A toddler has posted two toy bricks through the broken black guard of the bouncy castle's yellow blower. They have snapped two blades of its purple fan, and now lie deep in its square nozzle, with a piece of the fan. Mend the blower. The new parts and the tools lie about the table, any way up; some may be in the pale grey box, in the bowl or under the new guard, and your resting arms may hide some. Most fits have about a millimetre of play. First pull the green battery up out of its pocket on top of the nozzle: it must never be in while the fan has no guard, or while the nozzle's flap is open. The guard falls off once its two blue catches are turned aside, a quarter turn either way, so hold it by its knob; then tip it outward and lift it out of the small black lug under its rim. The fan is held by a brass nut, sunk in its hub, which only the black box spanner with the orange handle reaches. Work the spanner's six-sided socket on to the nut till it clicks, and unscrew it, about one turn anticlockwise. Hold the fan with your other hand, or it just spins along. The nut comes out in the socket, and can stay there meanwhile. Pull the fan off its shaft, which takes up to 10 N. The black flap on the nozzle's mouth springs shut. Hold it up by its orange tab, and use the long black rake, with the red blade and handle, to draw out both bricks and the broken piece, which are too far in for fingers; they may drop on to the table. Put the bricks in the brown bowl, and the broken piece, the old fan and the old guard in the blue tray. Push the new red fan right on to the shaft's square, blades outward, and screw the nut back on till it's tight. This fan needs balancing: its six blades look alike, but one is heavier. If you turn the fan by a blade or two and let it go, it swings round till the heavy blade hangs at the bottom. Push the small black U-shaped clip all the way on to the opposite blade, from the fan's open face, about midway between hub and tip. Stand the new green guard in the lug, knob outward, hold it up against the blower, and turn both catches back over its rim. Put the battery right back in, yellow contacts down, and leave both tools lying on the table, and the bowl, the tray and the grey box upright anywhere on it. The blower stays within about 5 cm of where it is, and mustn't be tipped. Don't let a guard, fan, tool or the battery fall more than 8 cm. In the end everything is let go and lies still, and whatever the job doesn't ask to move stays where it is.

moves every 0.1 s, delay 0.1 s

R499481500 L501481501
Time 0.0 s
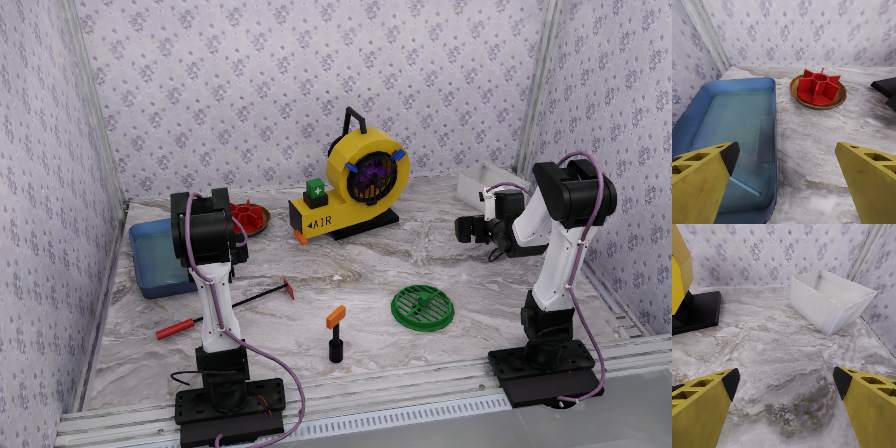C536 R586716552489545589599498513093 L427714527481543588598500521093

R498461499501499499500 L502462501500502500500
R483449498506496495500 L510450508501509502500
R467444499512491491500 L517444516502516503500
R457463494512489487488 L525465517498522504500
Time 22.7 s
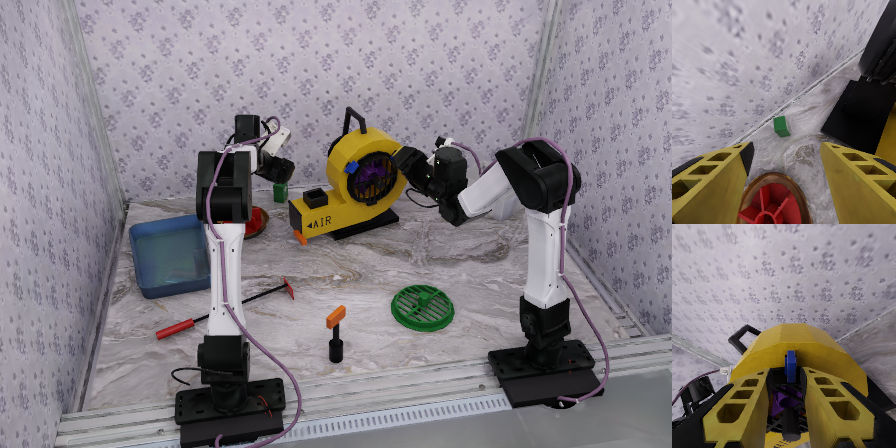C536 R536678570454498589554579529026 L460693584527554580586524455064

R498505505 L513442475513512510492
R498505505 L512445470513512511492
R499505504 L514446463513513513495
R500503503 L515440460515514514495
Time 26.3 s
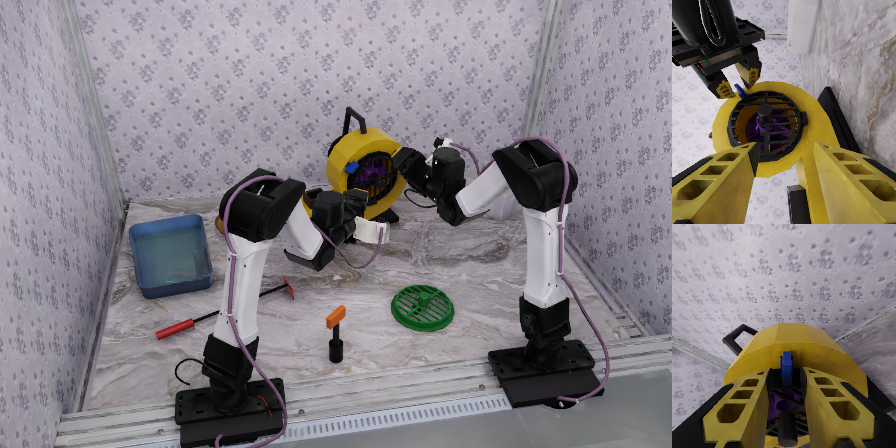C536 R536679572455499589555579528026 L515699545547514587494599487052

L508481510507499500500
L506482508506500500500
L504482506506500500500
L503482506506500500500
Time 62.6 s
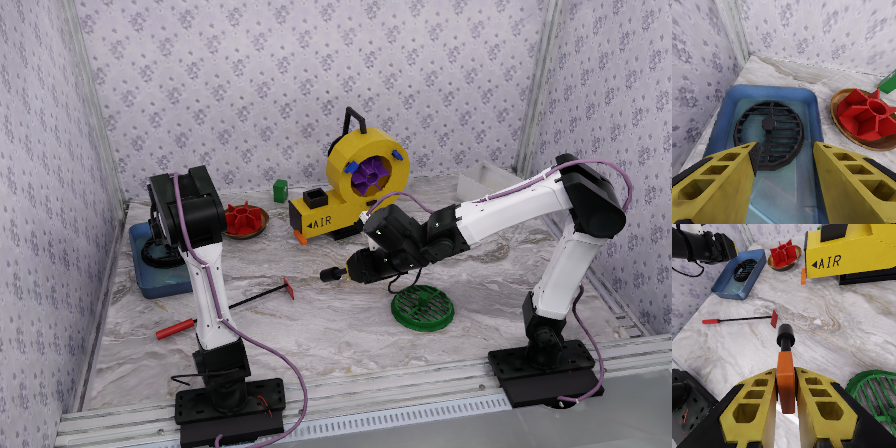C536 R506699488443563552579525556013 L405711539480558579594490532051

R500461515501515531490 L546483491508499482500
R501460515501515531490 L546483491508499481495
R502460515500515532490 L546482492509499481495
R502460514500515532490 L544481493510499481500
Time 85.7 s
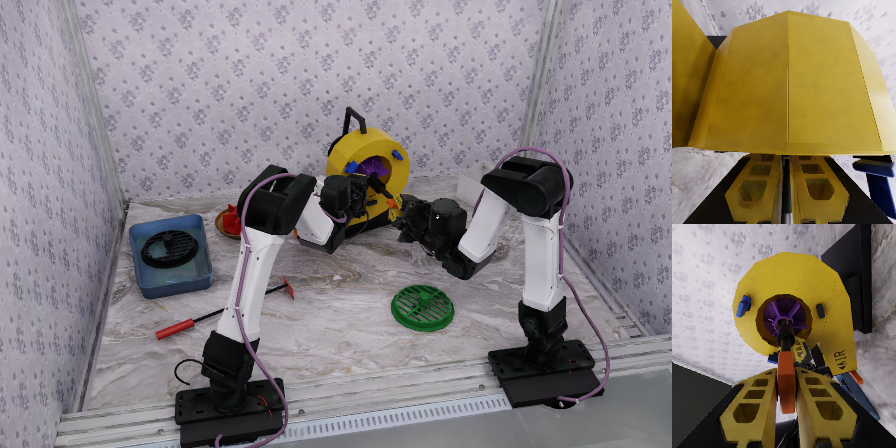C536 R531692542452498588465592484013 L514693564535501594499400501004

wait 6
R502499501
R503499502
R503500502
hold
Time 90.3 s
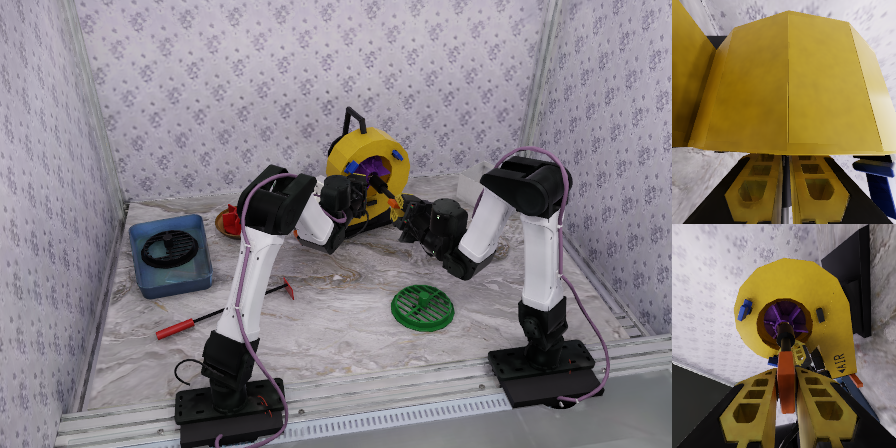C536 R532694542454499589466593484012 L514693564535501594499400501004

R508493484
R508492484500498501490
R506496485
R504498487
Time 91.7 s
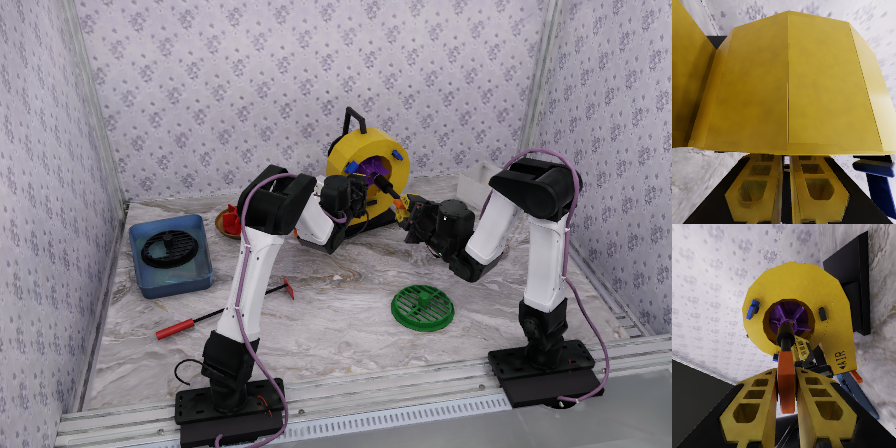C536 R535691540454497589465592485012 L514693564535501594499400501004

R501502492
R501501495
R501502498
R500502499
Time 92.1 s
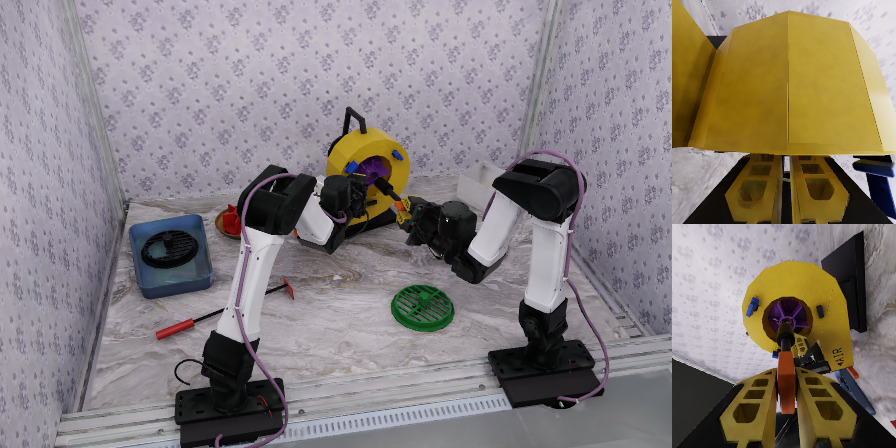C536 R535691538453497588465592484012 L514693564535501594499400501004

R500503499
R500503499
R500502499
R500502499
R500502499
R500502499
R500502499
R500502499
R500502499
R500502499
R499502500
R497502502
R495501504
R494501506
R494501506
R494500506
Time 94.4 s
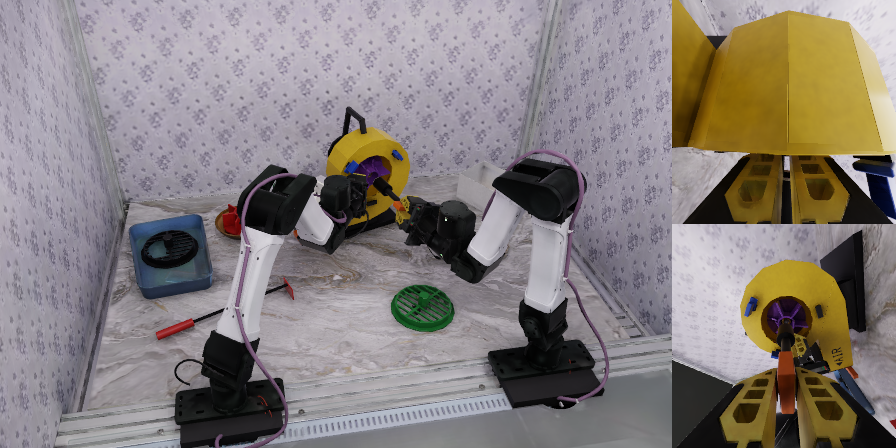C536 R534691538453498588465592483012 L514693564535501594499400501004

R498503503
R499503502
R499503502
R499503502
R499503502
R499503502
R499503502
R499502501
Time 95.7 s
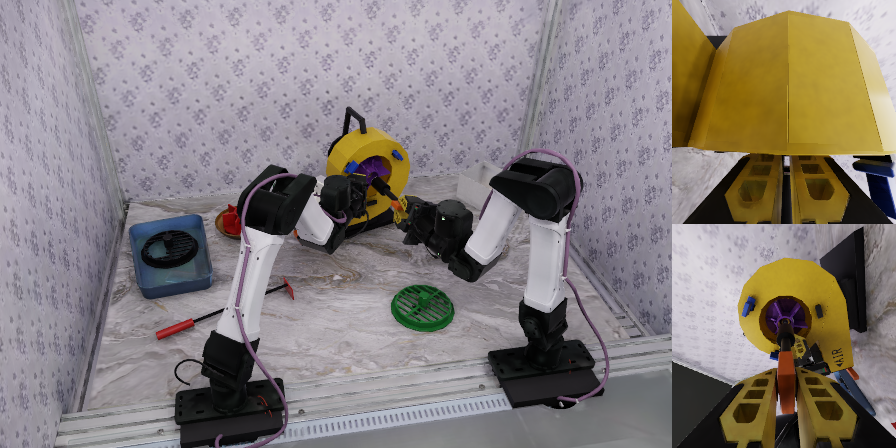C536 R533692539453498588466592483012 L514693564535501594499400501004

R496500507
R497501508
R498501506
R499502503
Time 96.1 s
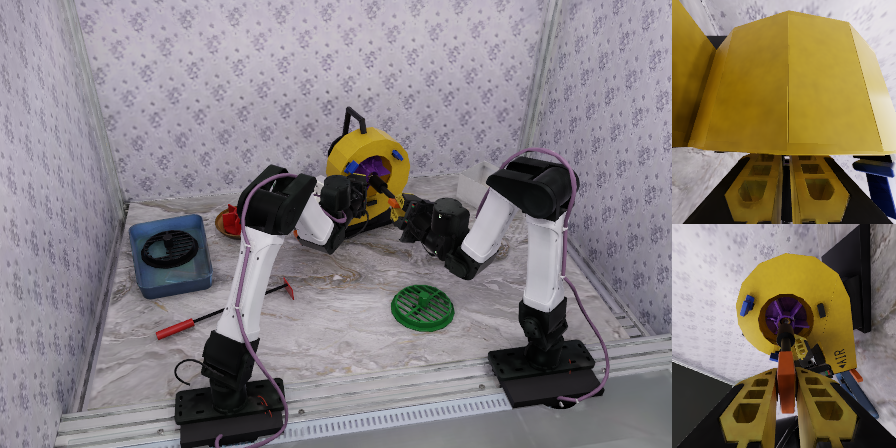C536 R532691541453498588465592483012 L514693564535501594499400501004

hold
hold
hold
hold
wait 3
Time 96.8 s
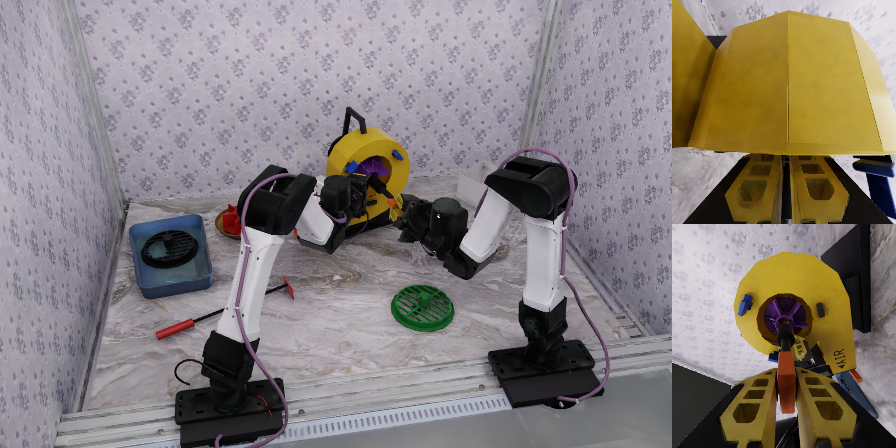C536 R531692541452498588466592483012 L514693564535501594499400501004

hold
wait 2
R501501501500501500490
hold
hold
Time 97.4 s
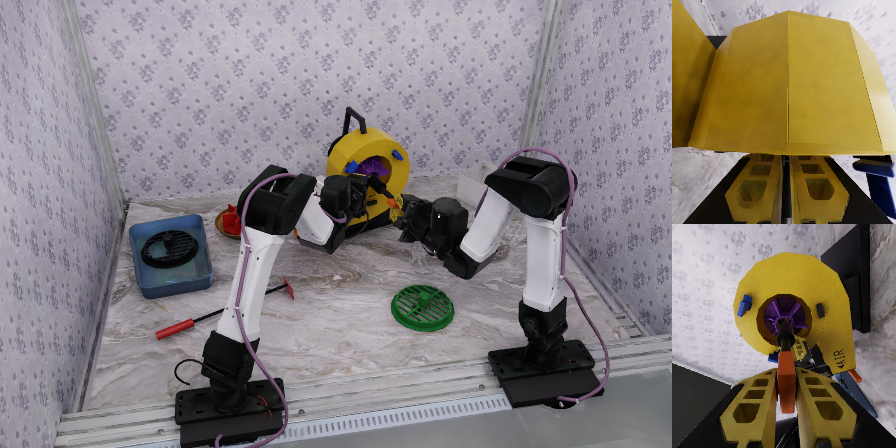C536 R531693541452499588466592483012 L514693564535501594499400501004

R501498501
R501498501
R501498501
R501498501
R501498501
R501497501
R501497501
R501498501
R501498501
R501498501
R501498501
R501498501
R501498501
R501498501
R500498501
R500498500
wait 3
R501498501
R502498502
R502498502
R502498501
R500498500
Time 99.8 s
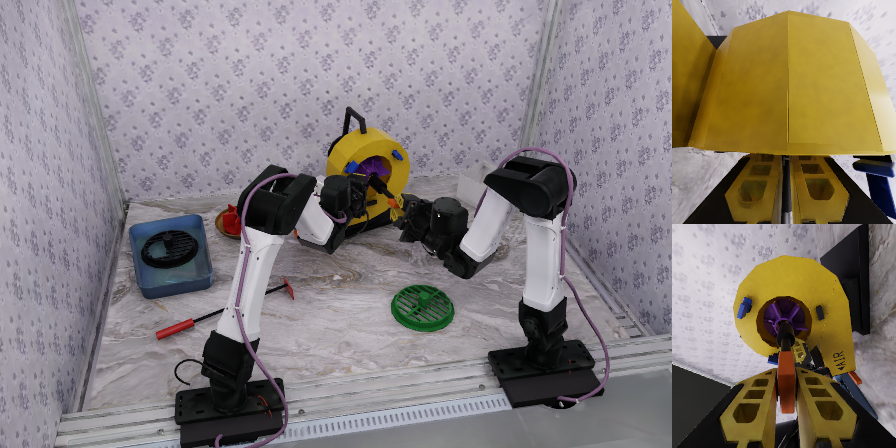C536 R532692542453499588466592483012 L514693564535501594499400501004

R500498500
R500498500
R500498500
R500498500
R500498500
R500498500
R500498499
R500498499
R500498499
R500498500
R500498500
hold
R500498499
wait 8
R500498500500501501490
R499498501
R499498501
R498498500
R498498500
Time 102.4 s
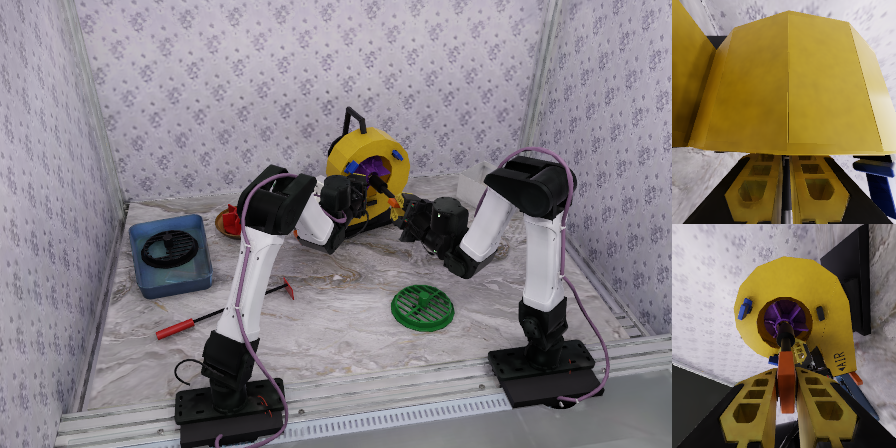C536 R532692542453499588465592483012 L514693564535501594499400501004

R499498500
R499498501
R499498500
R498498500
R498498500
R499498500
hold
R499498500
R499498500
R498498500
R499498500
R500498500
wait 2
R499499501
R498499502
R498499503
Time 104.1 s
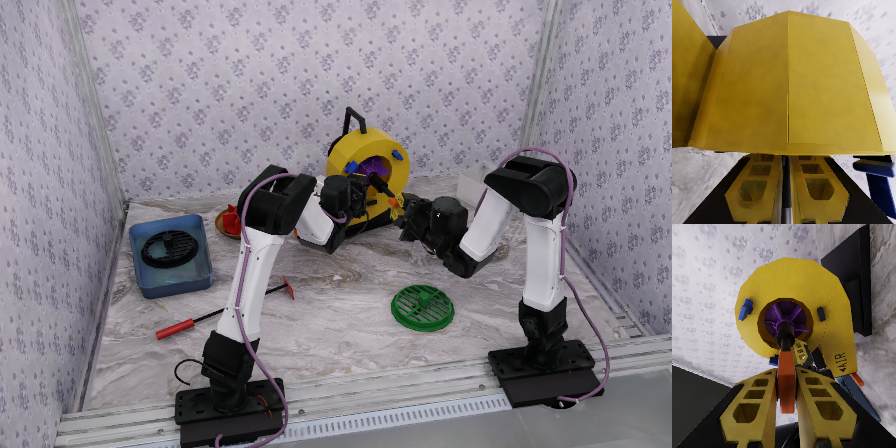C536 R532692543453498588465592483012 L514693564535501594499400501004

R498500504
R497502504
R497504504
R496505505
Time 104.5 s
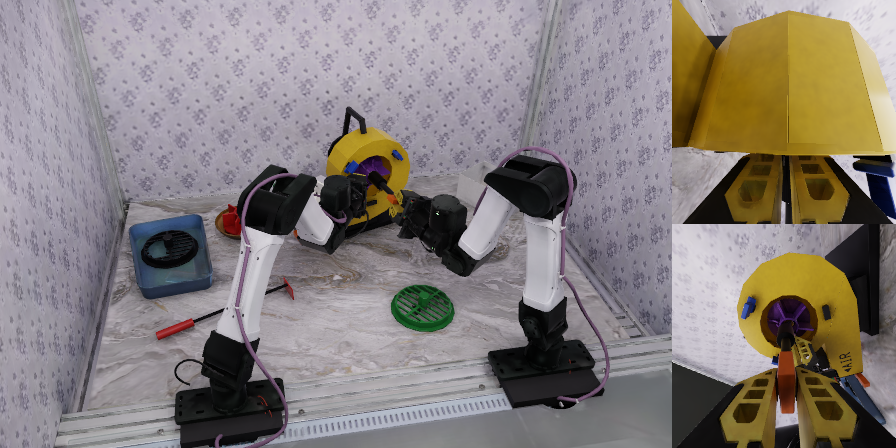C536 R531690543453497588464592484012 L514693564535501594499400501004

R495506506
R494505508
R500500500500500500490
hold
R500501499
R500501500
R502501496
R504501492
R506502489
R508503487
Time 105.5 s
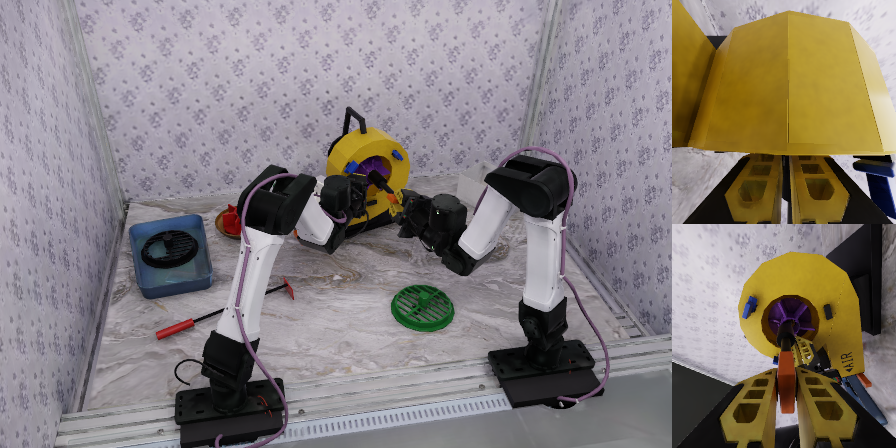C536 R532689543454496589463592485012 L514693564535501594499400501004

R509507487499500499490
R507508487498499498490
R507507487
R506507486499498498490
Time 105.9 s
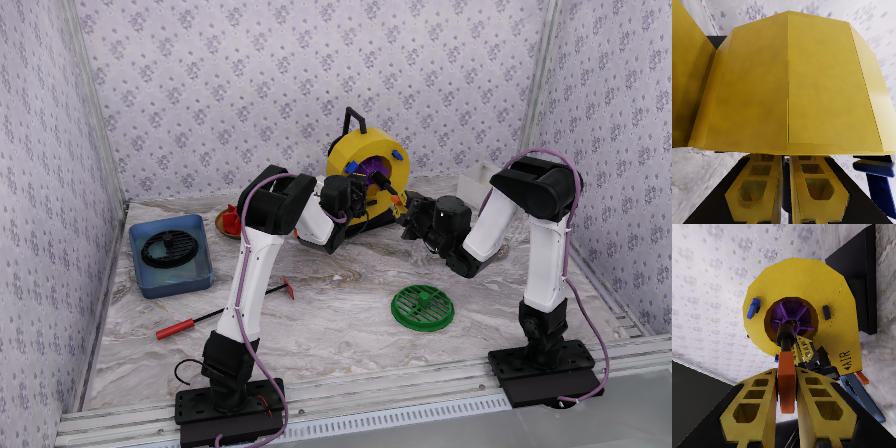C536 R534689541454496589463592485012 L514693564535501594499400501004

R505510487498498498490
R504512490498498498490
R502509492498498498490
R501508493
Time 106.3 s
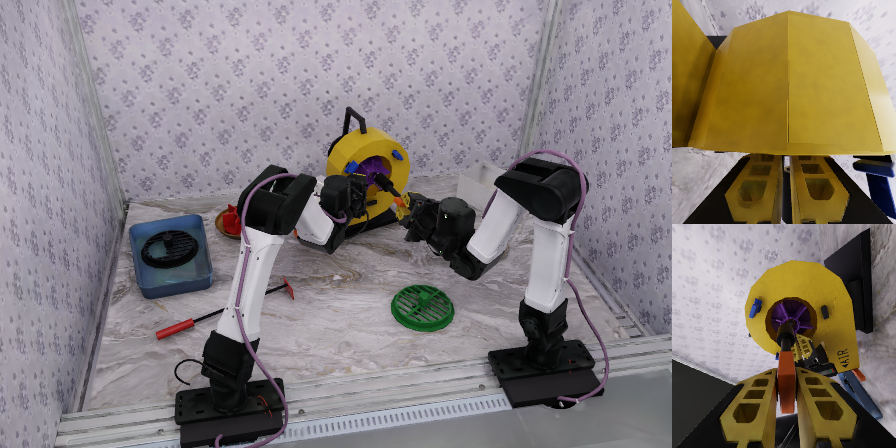C536 R535690539454497589464592484012 L514693564535501594499400501004

R502507493
R502509493
R501509493
R501510494498498498490
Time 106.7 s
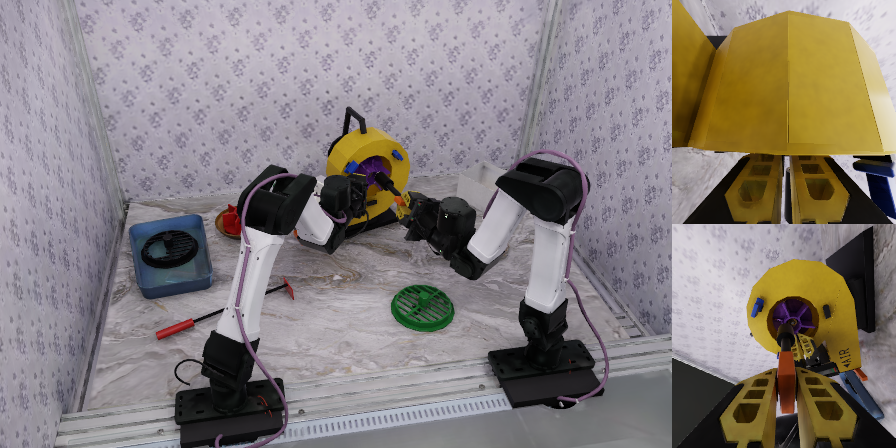C536 R535689539454496589463592485012 L514693564535501594499400501004

R501511494498498498490
R501510494498498498490
R501510494498498498490
R501511494498498498490
R501511494498498498490
R501511493498498498490
R501511494498498498490
R501511494498498498490
R501510494498498498490
R501510494498498498490
R501511494498498498490
R501511494498498498490
R501510494498498498490
R501510494498498498490
R501510494498498498490
R501510494498498498490
R501511494498498498490
R501509494
R499505496
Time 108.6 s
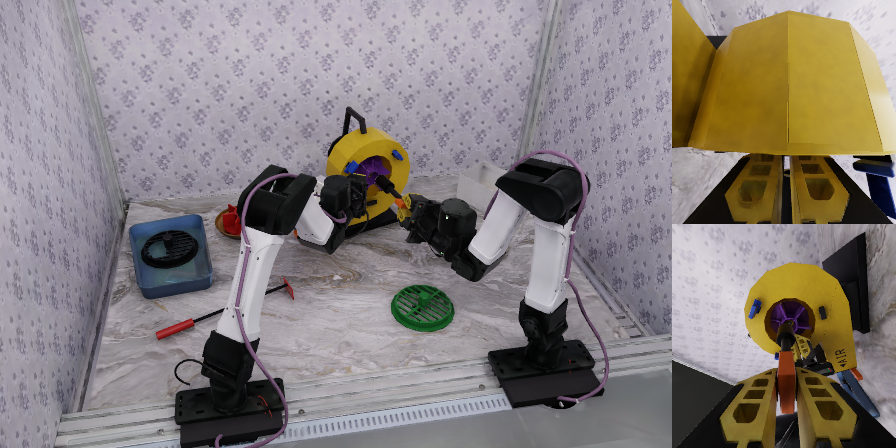C536 R536691539454498589465592483012 L514693564535501594499400501004

R498503497
R498502497
R498502497
R498502497
R498502497
R496502499
R495503500
R493503502
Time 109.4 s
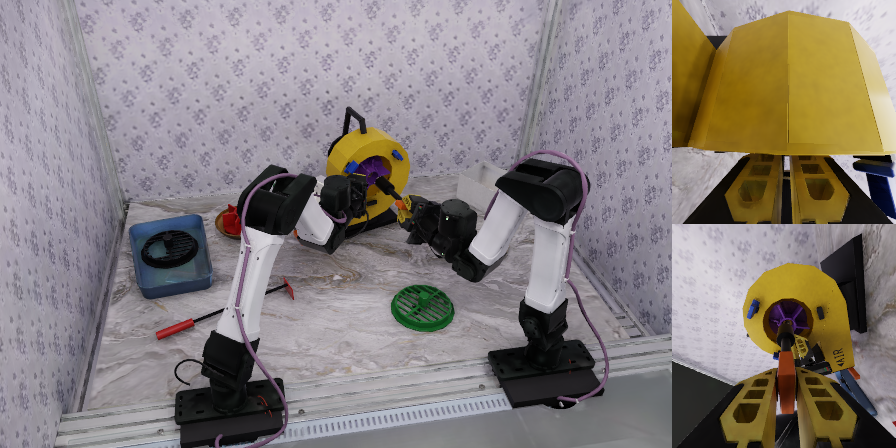C536 R536691538453499588465592483012 L514693564535501594499400501004

R491503504
R492503504
R493502505
R493501505
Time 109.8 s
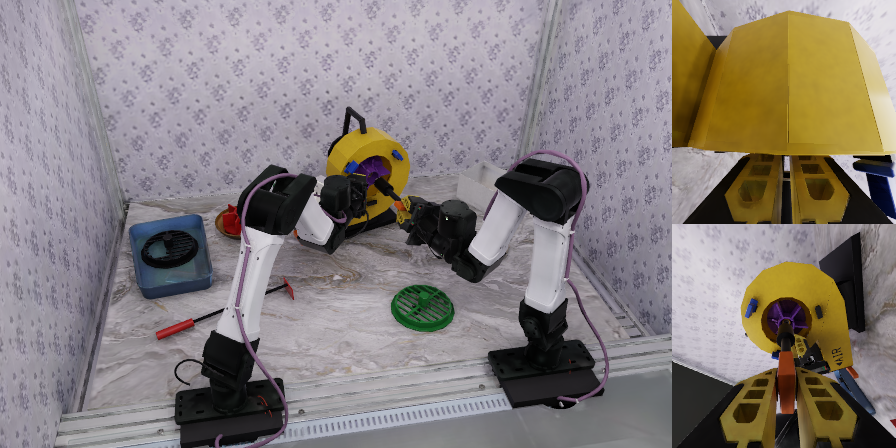C536 R535692538453499588465592482012 L514693564535501594499400501004

R493500505
R493500505
R493501505
R493501505
R493501505
R493500505
R493500505
R493501505
R494501504
R494501504
R494501504
R494501504
R494501504
R494499504
R496498503
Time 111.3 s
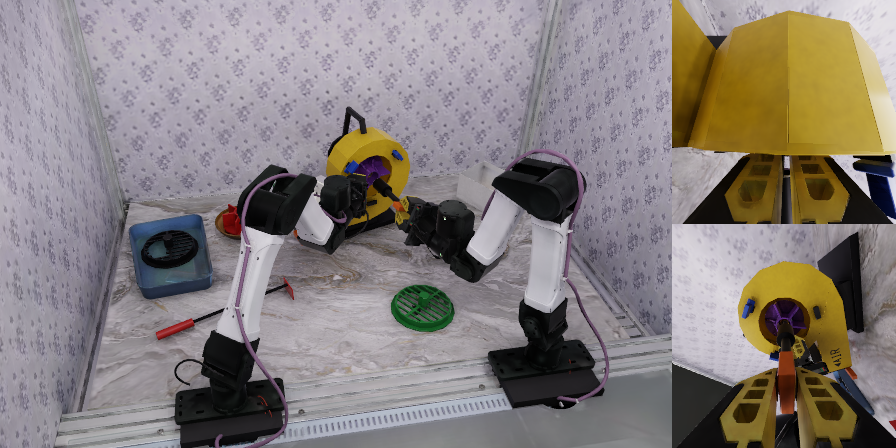C536 R534692539453500588466592482012 L514693564535501594499400501004

R498498501
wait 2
R498499503
R496499505
R495498507
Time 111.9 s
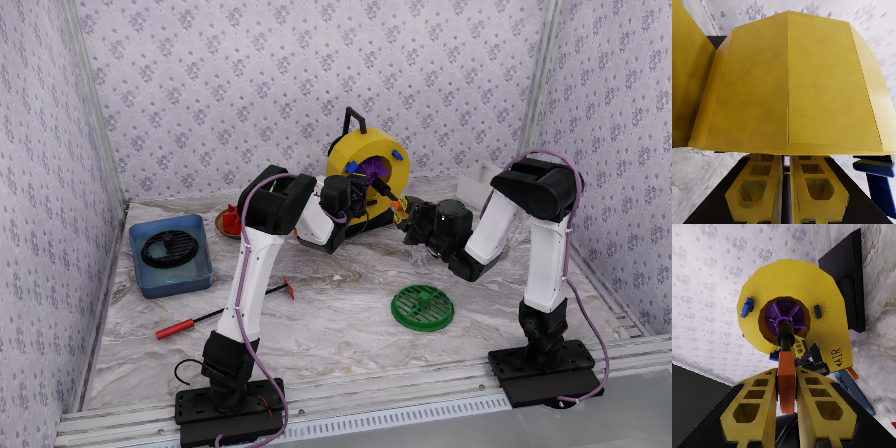C536 R533692540453499588466592482012 L514693564535501594499400501004

R496497508
R498499506
R499501504
R500502502
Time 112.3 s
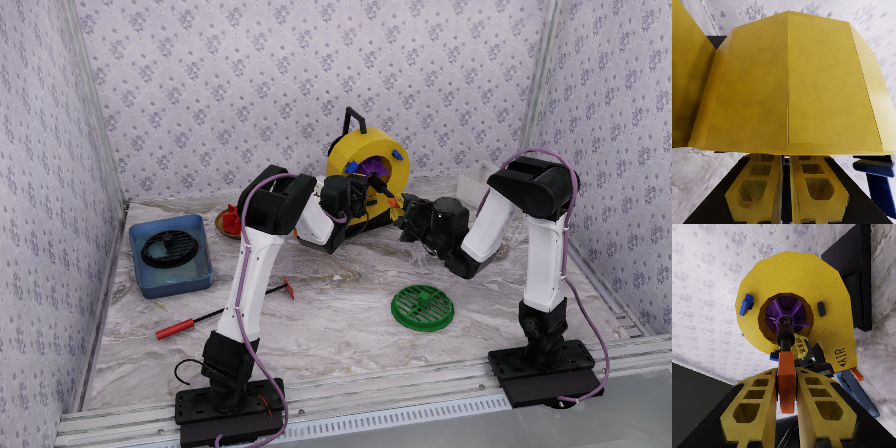C536 R531692541452498588465592482012 L514693564535501594499400501004

R501501502
R501500502
R501500502
R501500502
R501500502
R501500502
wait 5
R502501502500501499490
R503501504
R503501504
R502501503
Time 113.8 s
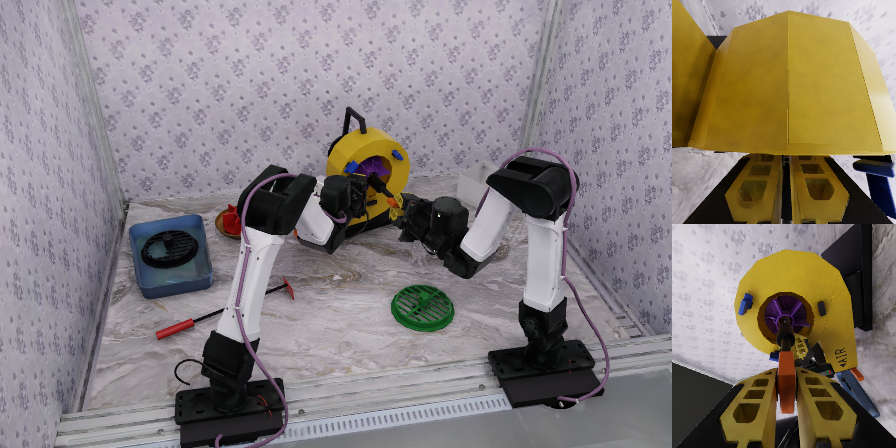C536 R531691542452498588465592483012 L514693564535501594499400501004

R501502501
R501502501
R501502501
R501502501
R501502501
R501502501
R501502501
R501502500
R501502500
R501502500
R501502500
R501502500
R501502500
hold
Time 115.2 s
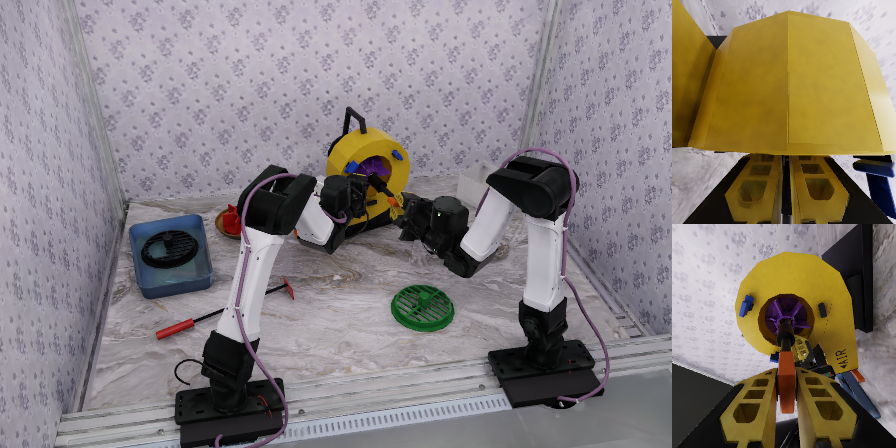C536 R531691542452498588465592483012 L514693564535501594499400501004

hold
hold
R501501501
R502502501500501500490
R501502501
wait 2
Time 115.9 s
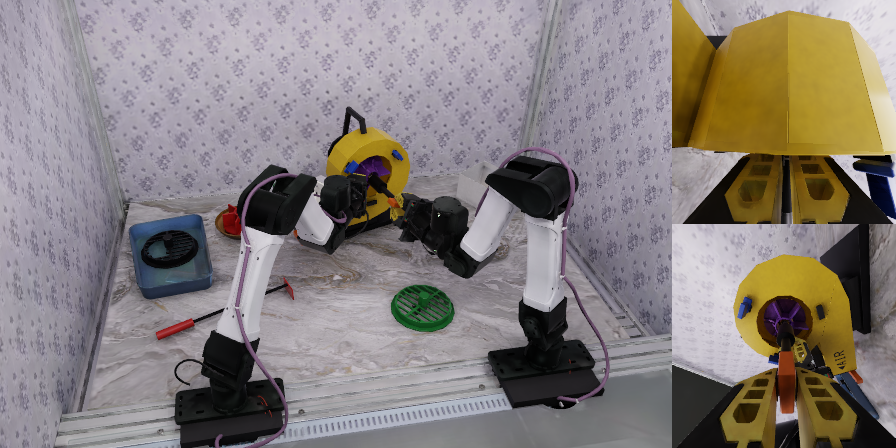C536 R532692542452499588465592482012 L514693564535501594499400501004

R501498500
R501498500
R501498500
R501498500
R501498500
R501498500
R501498500
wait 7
R500498501
R500498502
R500499502
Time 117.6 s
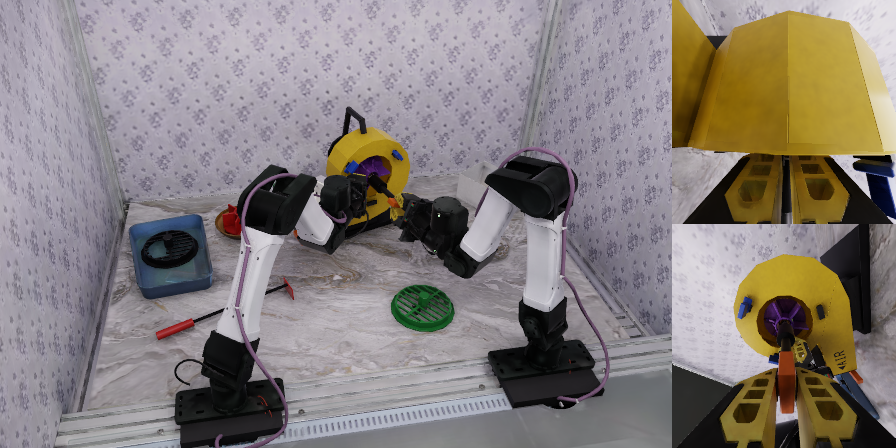C536 R532692542453499588465592483012 L514693564535501594499400501004

R500499502
R500499502
R500498502
R500498501
R500498501
R499498501
R499498501
R499498501
R499498501
R499498501
R499498501
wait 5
R500500501
R499500501
hold
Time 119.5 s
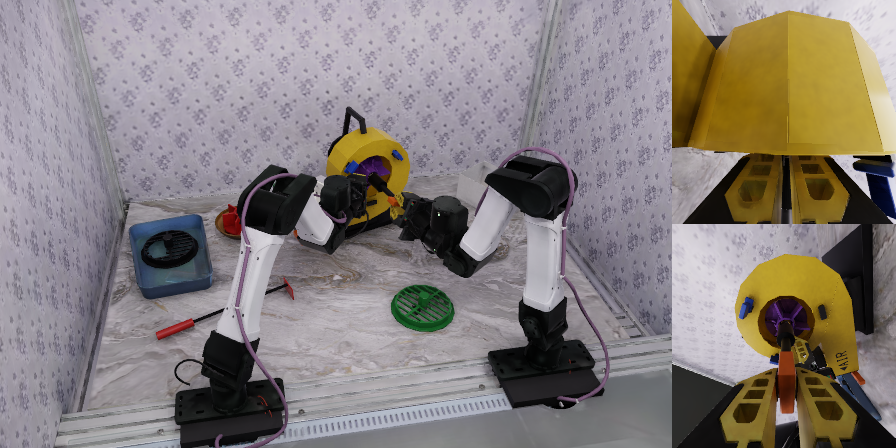C536 R532691543453498588465592483012 L514693564535501594499400501004

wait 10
R500502500
R500503501
R500503501
R500503501
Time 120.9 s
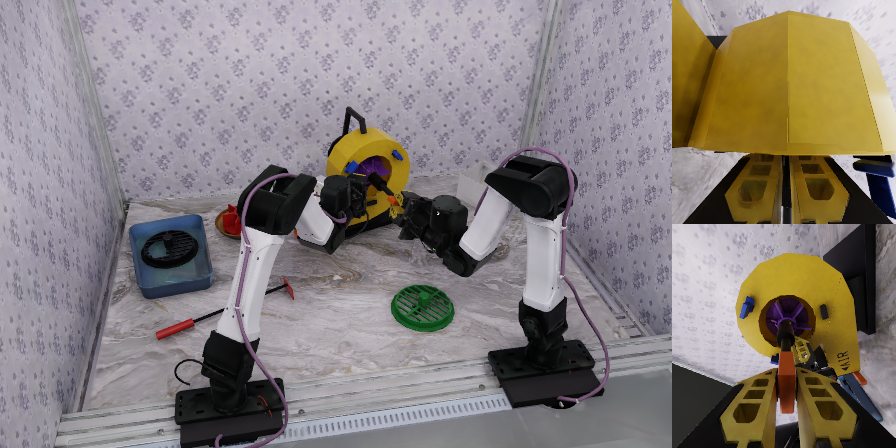C536 R531692543453498588465592483012 L514693564535501594499400501004

hold
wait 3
R500499501
R499499503
R498499504
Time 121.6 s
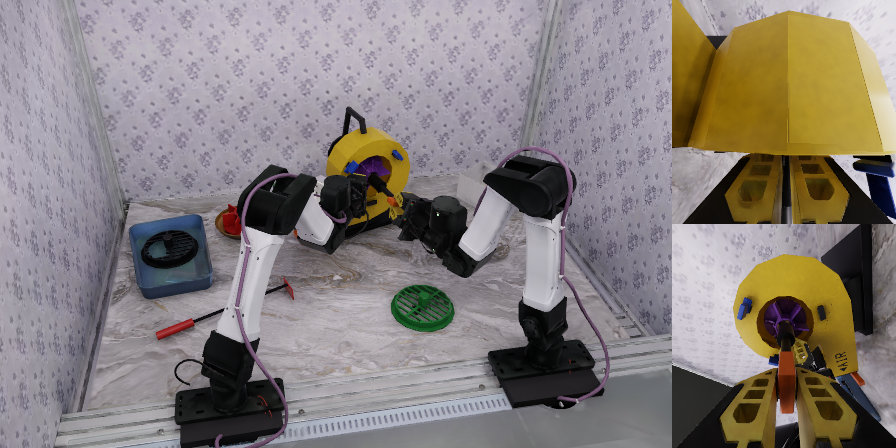C536 R531692543453498588465592483012 L514693564535501594499400501004

R498500504
R498500505
R500500500
hold
R501500499
hold
R502501500
R503502501
R503502502
R503503502
R503503502
R503503503
R503504503
R504504504
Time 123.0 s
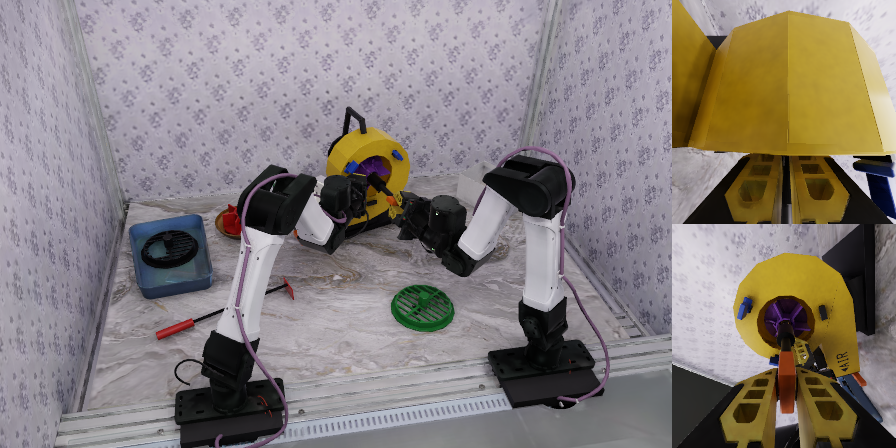C536 R531692543453498588465592483012 L514693564535501594499400501004

R504504504
R504504504
R504504504
R504504504
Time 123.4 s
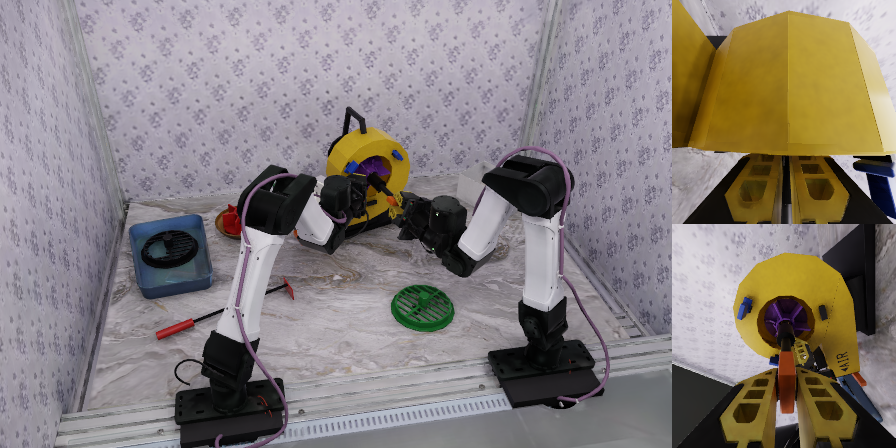C536 R531692543452498588464592483012 L514693564535501594499400501004

R504504504
R504504504
R503504504
R503504504
R504504504
R504504504
R504504504
R504504504
R504504504
R504504504
R505504500
R507504496
R509503492
R510503489
R511502487
R510497486500500500490
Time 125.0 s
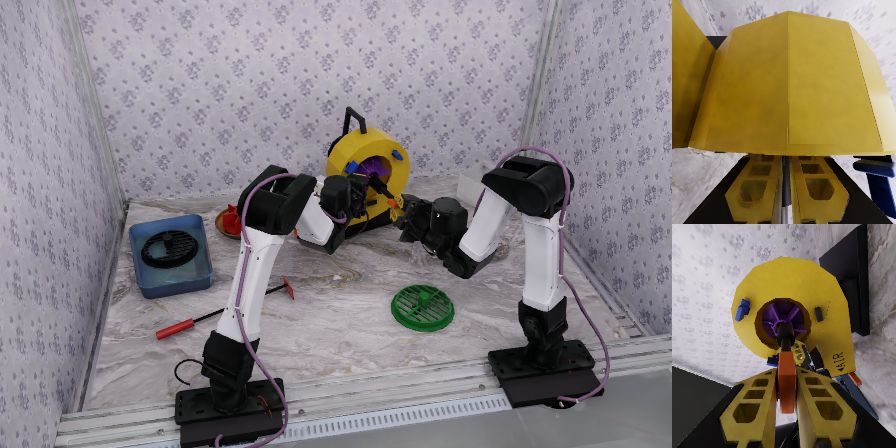C536 R532694542452500588466592481012 L514693564535501594499400501004

R509492485
R508489485
R507491485
R507495488
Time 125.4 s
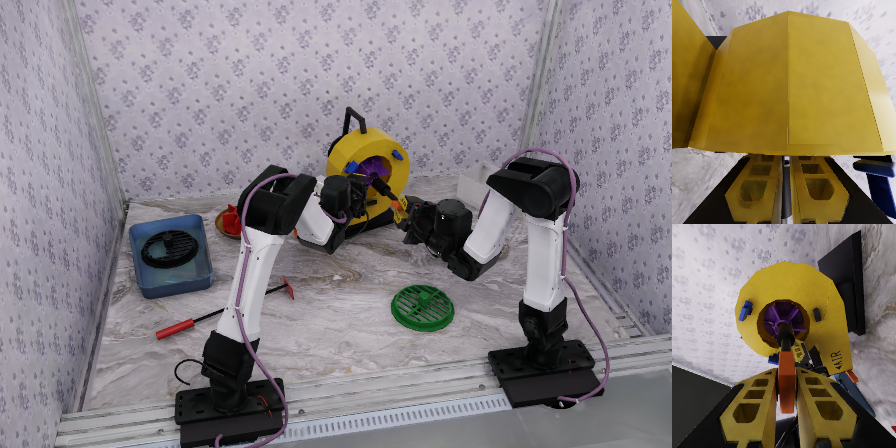C536 R534693541453499588465592482012 L514693564535501594499400501004

R505497489
R504499490
R504499491
R504499491
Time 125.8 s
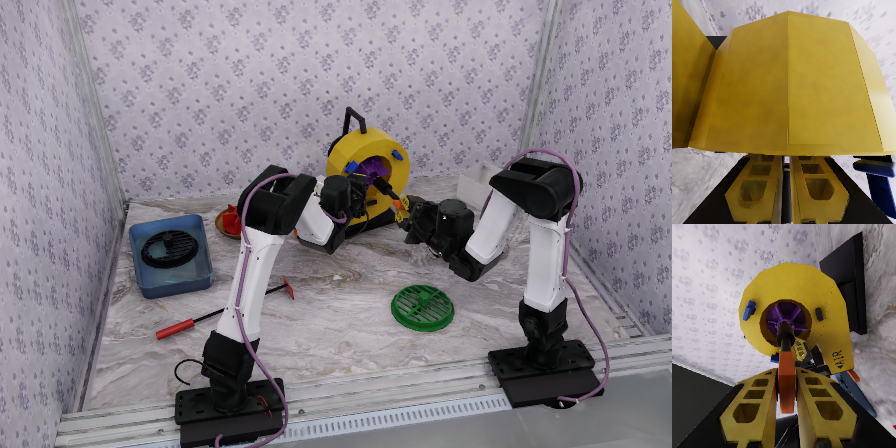C536 R535692540453499588465592483012 L514693564535501594499400501004

R504498491
R504498491
R504498491
R504499491
R504499491
R503498493
R502499495
R502499495
